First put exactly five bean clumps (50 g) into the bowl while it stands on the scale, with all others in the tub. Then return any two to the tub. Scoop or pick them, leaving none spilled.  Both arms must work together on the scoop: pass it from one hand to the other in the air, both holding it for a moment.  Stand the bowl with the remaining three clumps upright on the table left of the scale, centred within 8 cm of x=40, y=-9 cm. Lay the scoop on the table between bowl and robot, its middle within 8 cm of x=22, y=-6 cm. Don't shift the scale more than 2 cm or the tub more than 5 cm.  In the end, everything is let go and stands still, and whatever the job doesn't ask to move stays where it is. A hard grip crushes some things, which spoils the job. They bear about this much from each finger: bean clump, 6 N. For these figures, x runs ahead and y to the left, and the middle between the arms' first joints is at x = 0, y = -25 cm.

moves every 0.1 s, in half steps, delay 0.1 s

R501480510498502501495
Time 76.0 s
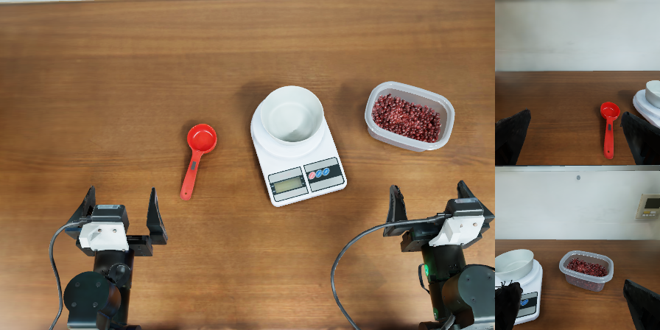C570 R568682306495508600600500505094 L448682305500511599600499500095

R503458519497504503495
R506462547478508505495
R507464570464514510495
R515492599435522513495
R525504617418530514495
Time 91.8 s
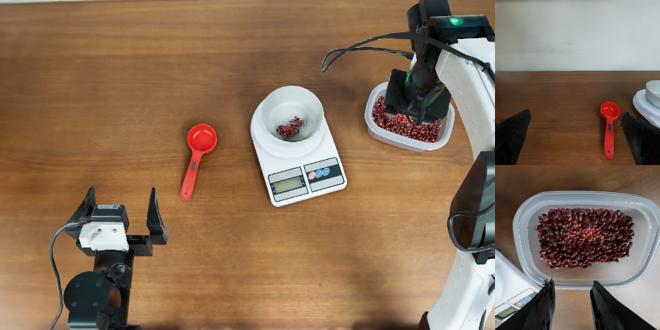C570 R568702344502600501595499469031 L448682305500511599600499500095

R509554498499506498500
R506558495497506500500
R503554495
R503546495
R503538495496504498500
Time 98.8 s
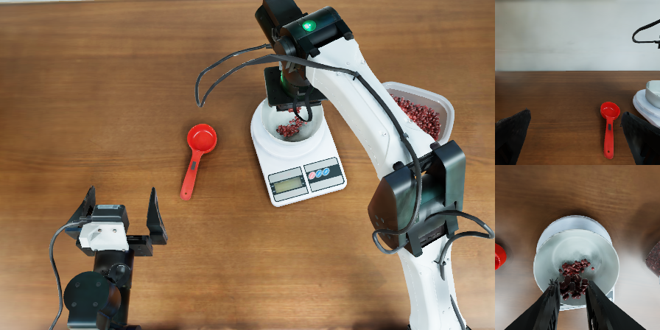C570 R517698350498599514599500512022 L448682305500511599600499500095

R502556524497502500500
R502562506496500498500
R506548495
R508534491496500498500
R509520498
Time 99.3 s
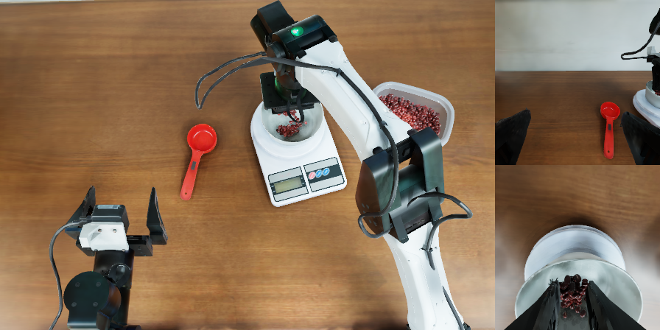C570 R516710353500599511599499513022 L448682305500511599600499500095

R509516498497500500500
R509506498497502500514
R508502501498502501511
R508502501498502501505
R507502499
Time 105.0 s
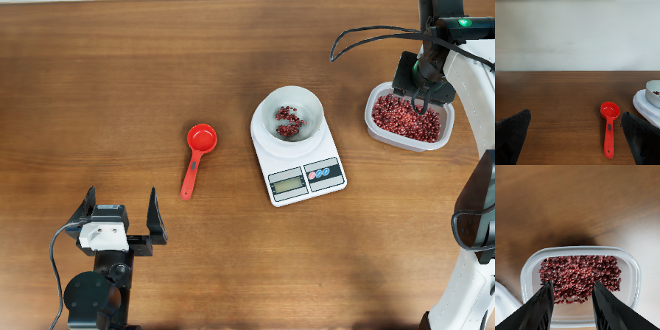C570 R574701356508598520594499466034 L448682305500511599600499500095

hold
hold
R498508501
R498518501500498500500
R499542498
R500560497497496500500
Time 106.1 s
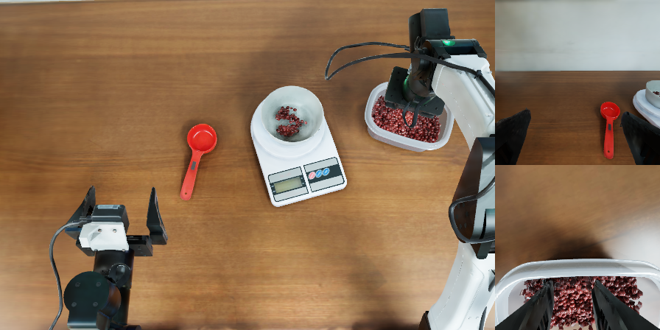C570 R574714357509597521595499467034 L448682305500511599600499500095

R499524496
R499522496
R499518496
R499512496498498501495
R499508496498498501495
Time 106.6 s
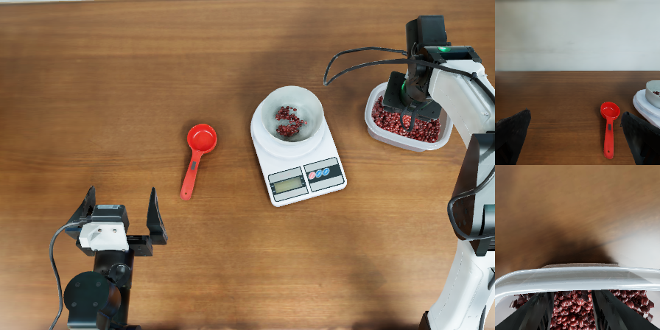C570 R574718357509597522595499468033 L448682305500511599600499500095

R499504496498498501495
R499504498498498501495
R497504497498498501495
R499502498498498501495
R499502498498498501495
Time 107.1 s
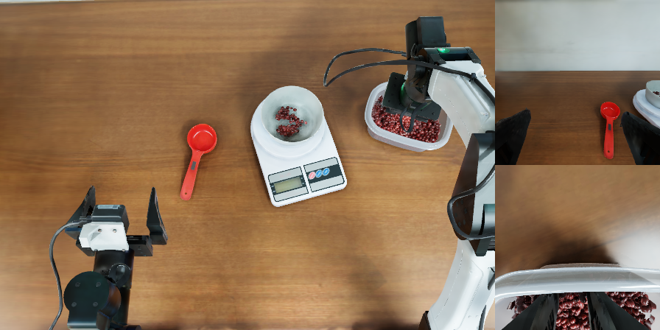C570 R574718357509597522595499468023 L448682305500511599600499500095

R499502498498498501495
R499502498498498501495
R500502497498498501495
R499502498498498501495
R499500498498498501509
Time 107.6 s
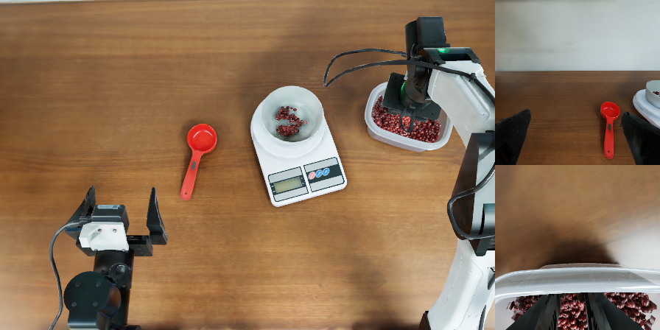C570 R574718357509597521595499468021 L448682305500511599600499500095

hold
R499452514510500502500
R498404528518500503500
R499372527520500502500
R499348524520500502500
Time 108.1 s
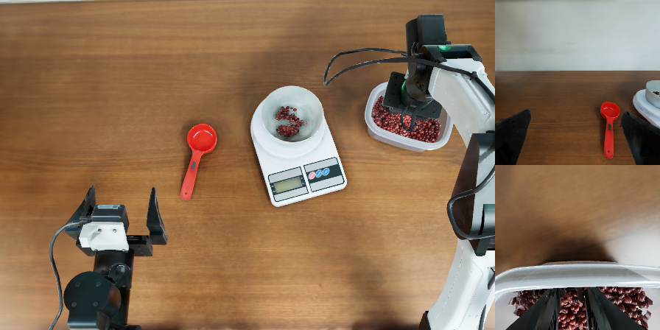C570 R574714357509597521595498468021 L448682305500511599600499500095

R493332514520500502500
R489326509521500503500
R457348499518492503500
R429370490514484504500
R386408476508474504500
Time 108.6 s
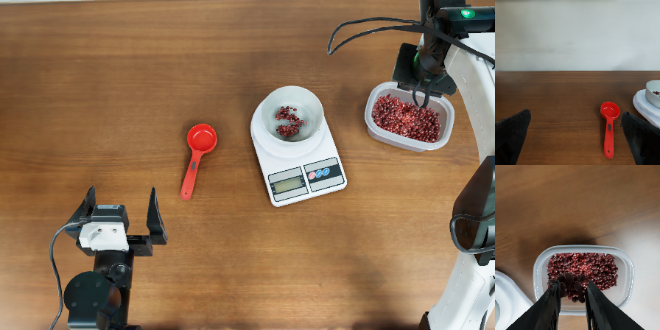C570 R571694357508597522596499471021 L448682305500511599600499500095

R360432466504468505500
R350462461497466505500
R350480461494468505500
R365482467494474505500
R376488468492478506500
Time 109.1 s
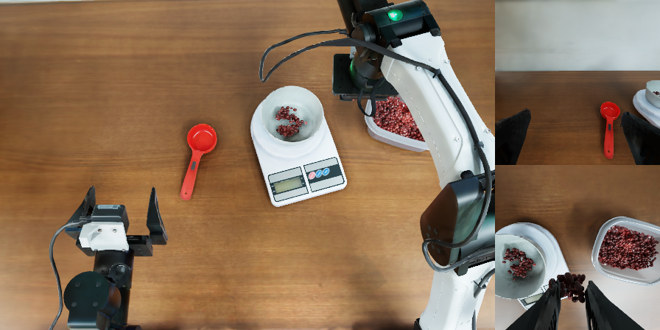C570 R542688349503598518600497497021 L448682305500511599600499500095

R396490475495482507500
R410490479498484507500
R436514480495490507500
R459538479493494504500
R482524484497500505500
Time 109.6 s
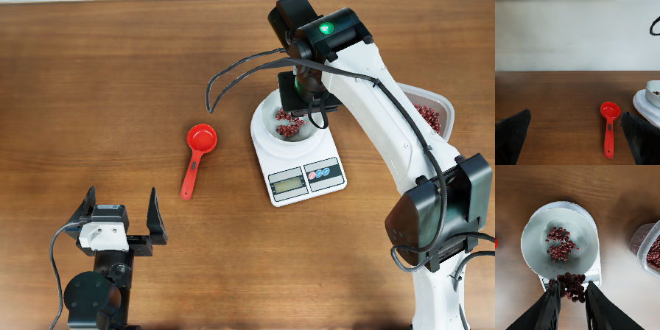C570 R522692343501599513599497513021 L448682305500511599600499500095

R491502489501502507500
R495500494500502506500
R493506495497502505500
R493504495497502505500
R493502495
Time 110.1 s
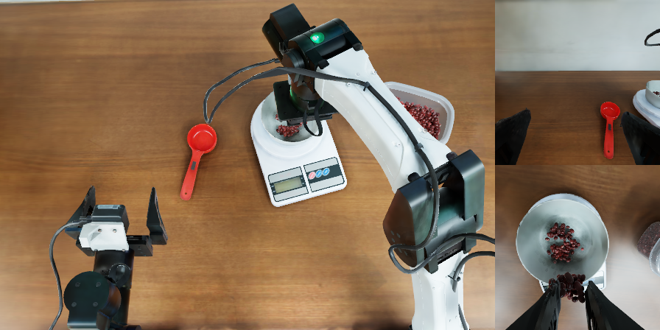C570 R522696342502599512599496513021 L448682305500511599600499500095

R495500497
R495500497
R495500497
R496500498
hold
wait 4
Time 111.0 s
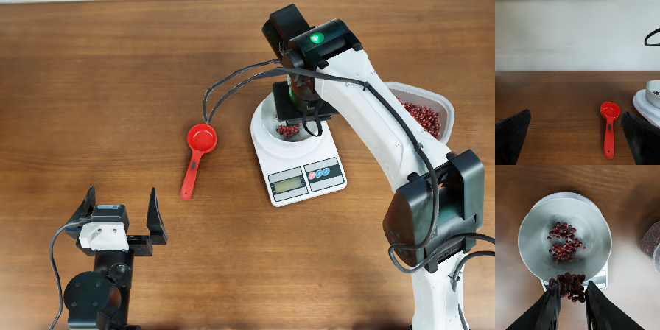C570 R521696341501599511599498513021 L448682305500511599600499500095

hold
hold
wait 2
R505492522504502502500
R509484542511504504500
R510498559511504504500
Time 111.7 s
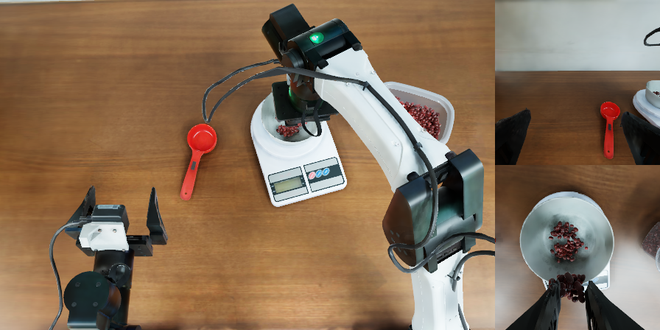C570 R520696342500599511599499512021 L448682305500511599600499500095

R517510570508502504500
R518526565
R516534557
R513542531499496498500
R513548510497496497500
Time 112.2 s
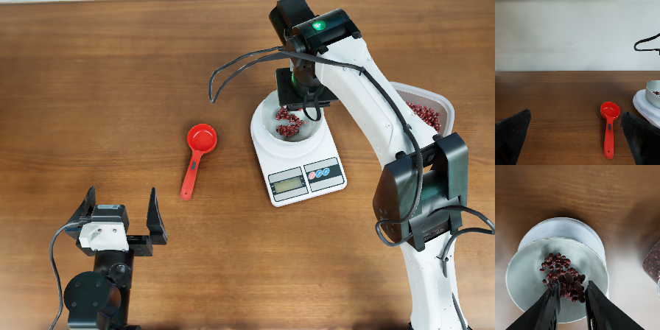C570 R523704352499599511600499510021 L448682305500511599600499500095

R506536500497494497500
R502528490495494497500
R500512497499494498500
R502506499
R503504500499496498514
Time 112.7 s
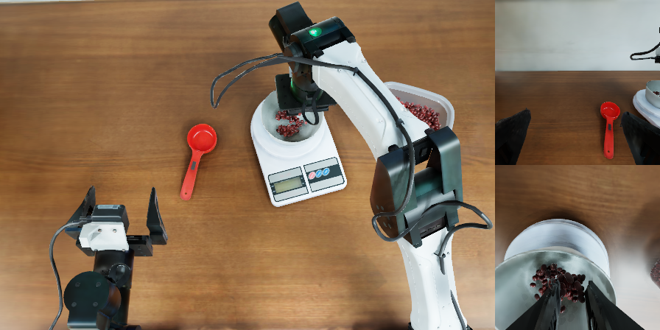C570 R523709352500599510599499511021 L448682305500511599600499500095

R503500500500496500511
hold
hold
hold
hold
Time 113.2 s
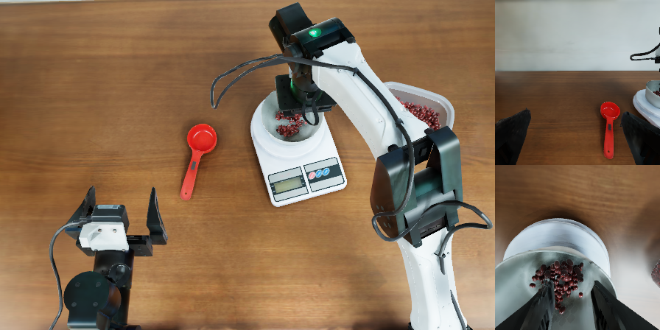C570 R523709352500599510599499511032 L448682305500511599600499500095

hold
hold
hold
hold
R495458507507500502500
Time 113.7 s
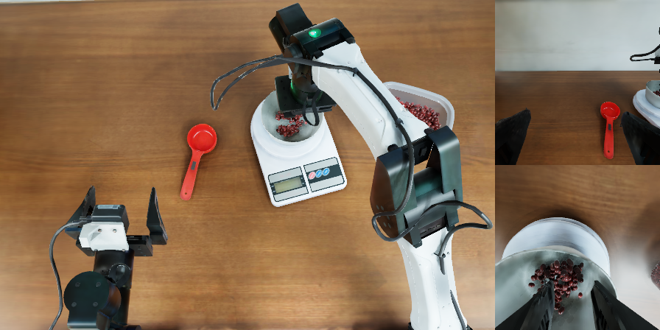C570 R523709352500600510599499513032 L448682305500511599600499500095

R489418512514500504500
R485402507511500504500
R483402499507502502500
R500402497507504502500
R514410501507508502500
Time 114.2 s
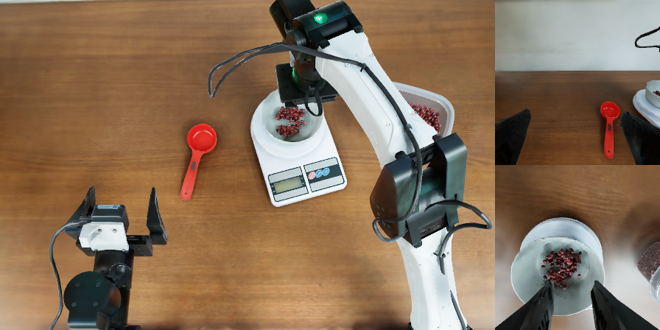C570 R522697352499599511599499513032 L448682305500511599600499500095

R554424502510516502500
R585434502515524503500
R636456503517534501500
R664456509521540500500
R674466508518542500500
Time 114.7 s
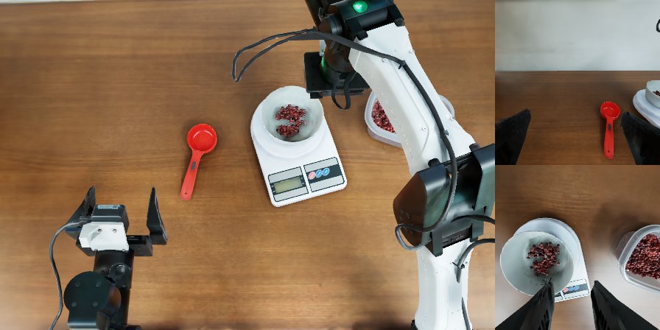C570 R536690352499599515600501502032 L448682305500511599600499500095

R675478507516540497500
R659486505513534494500
R644484504513530494500
R620486503513524494500
R606488502513522494500
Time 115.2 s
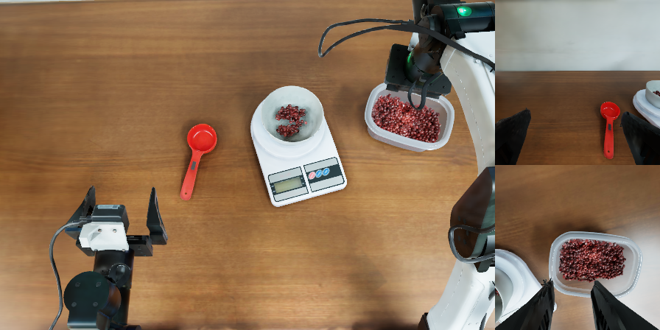C570 R569691354504598522597502475032 L448682305500511599600499500095

R575524499503514495500
R550558497495508494500
R517552496493502495500
R500542497493498495500
R500522497
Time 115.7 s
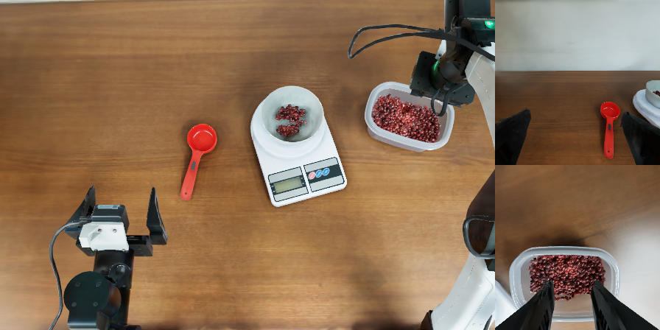C570 R580700354506598521595501469032 L448682305500511599600499500095

R504510499
R504506499
R504506499
R506504500
R506504500
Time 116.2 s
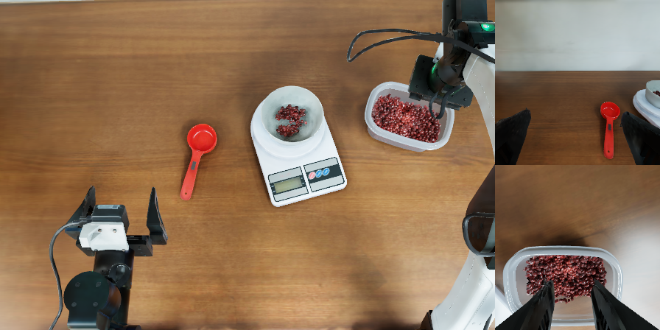C570 R580701354506598521595501469032 L448682305500511599600499500095

R506504500
R506504500
R506504500
R506504500
R504502502
R503502500
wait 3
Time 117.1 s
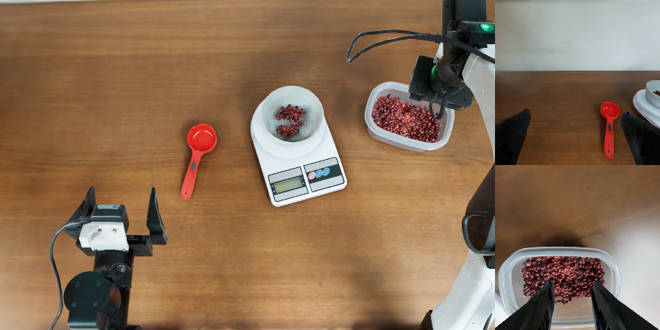C570 R581701354507598521595499469032 L448682305500511599600499500095

R498510501
R498522501
R499548498500498500500
R499568496
R498568491496496501500
R497558490496496501500
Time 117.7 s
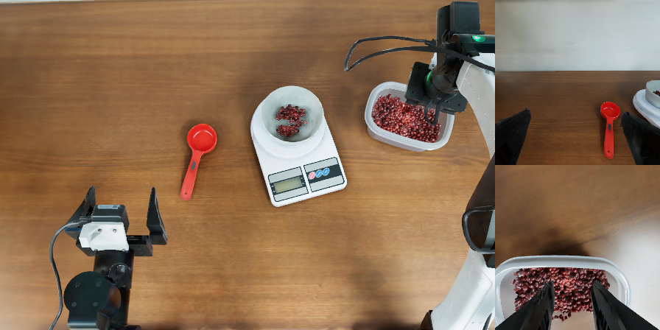C570 R581709355508597523595500469032 L448682305500511599600499500095

R498540494
R497530497
R497526497
R496528495
R498526494
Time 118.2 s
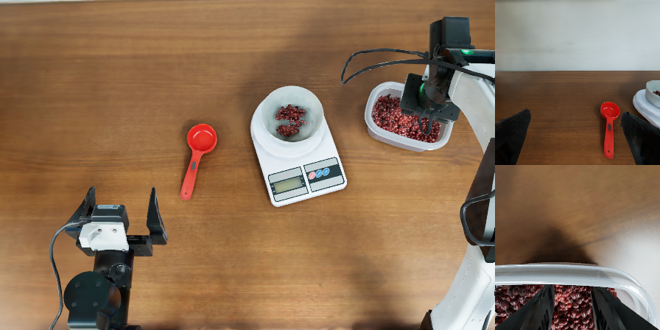C570 R581716355508597523595499470032 L448682305500511599600499500095

R498526494
R496516495496500501495
R497514497496500501495
R499512498498500501495
R497508500498500501495
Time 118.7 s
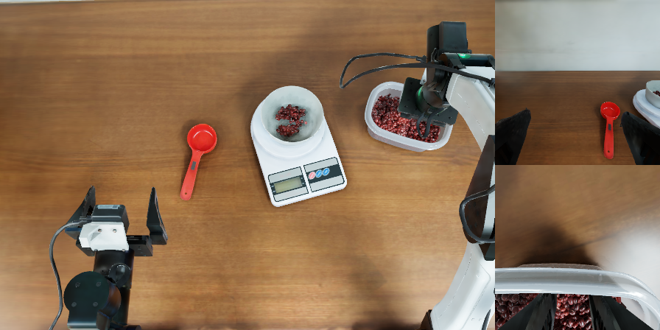C570 R581718354508597522595499470028 L448682305500511599600499500095

R497508500498500501495
R497506500498500501495
R497506500498500501495
R497506500498500501495
R497506500498500501495
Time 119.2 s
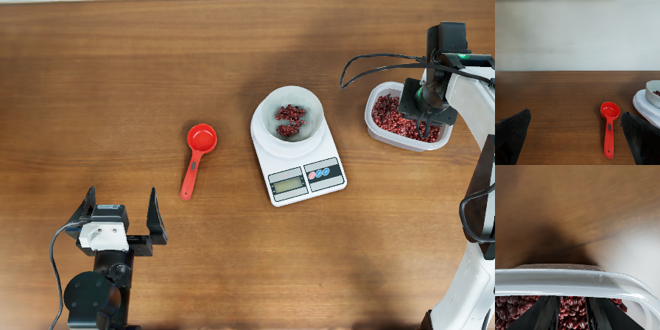C570 R581719354508597521595499470021 L448682305500511599600499500095

R497506500498500501495
R497506500498500501509
R497506500
R497504500
R497504500
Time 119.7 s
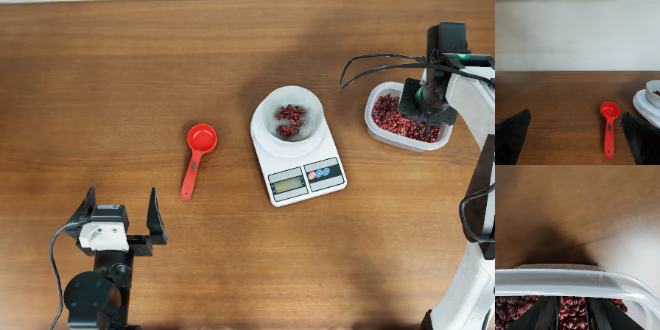C570 R581719354508597521596499471021 L448682305500511599600499500095

R497504500
R497504500
R497504500
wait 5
R503452516510500499500
R503402531520500499500
R503368529520500499500
R504344520520500499500
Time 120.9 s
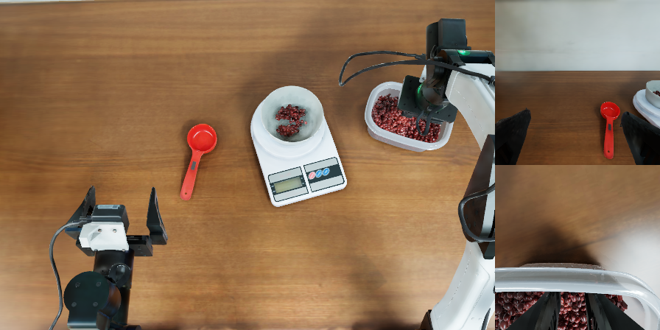C570 R581716355507597521596499471021 L448682305500511599600499500095

R496326511520500499500
R490314506523500499500
R453336500520492499500
R419366490516484500500
R373426479504474502500
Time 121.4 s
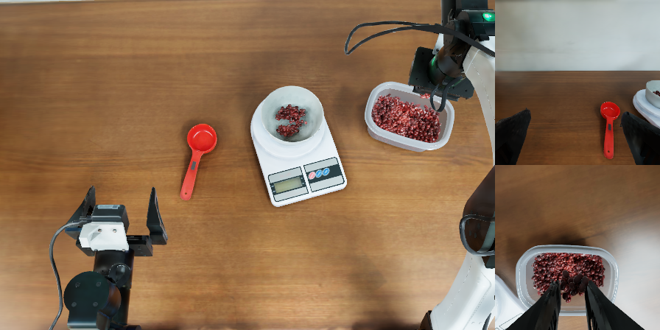C570 R577694355506597522596499473021 L448682305500511599600499500095

R348470471496470501500
R338472466496470501500
R337466467497472503500
R353466472500476503500
R366468474500478503500
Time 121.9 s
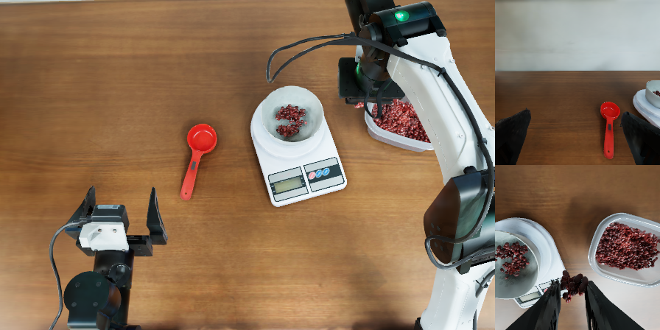C570 R544691348502599515600499498021 L448682305500511599600499500095

R387474477501482504500
R400480480501486504500
R431506480498490504500
R455532480496494501500
R480512485501498504500
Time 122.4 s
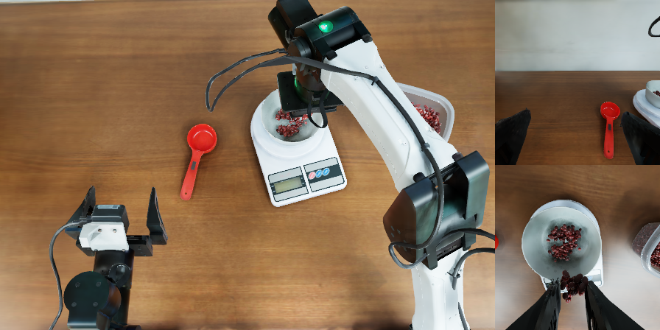C570 R522692343500599512599498513021 L448682305500511599600499500095

R492486491507500505500
R496490493504502505500
R496502493500502503500
R496498493
R495494494
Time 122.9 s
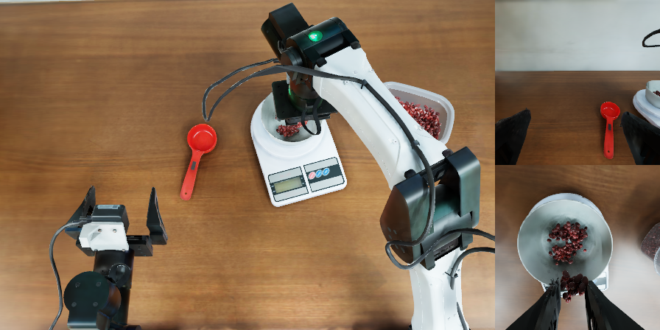C570 R521697342501600510599498513021 L448682305500511599600499500095

R496492495
R496492495
R495492494
R496492495
R496492495
R496492495
R496492495
R495492494
R496492495
R495490494
R496490495
R485484507507500505500
R473476520511500507500
R455490527509500508500
R445502531509500508500
R450516524505502506500
R454522520505502506500
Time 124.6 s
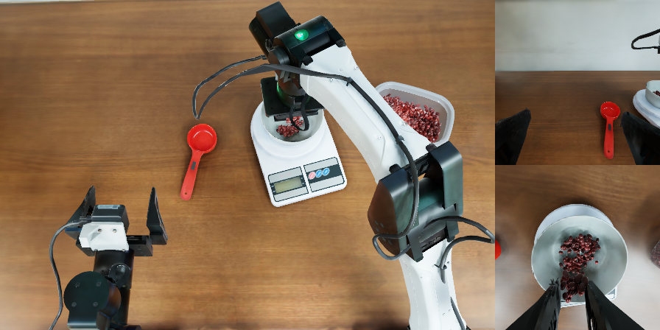C570 R515700346500599511599498514021 L448682305500511599600499500095

R472530508503502503500
R486536496498502501500
R495526488
R498520488
R496504493
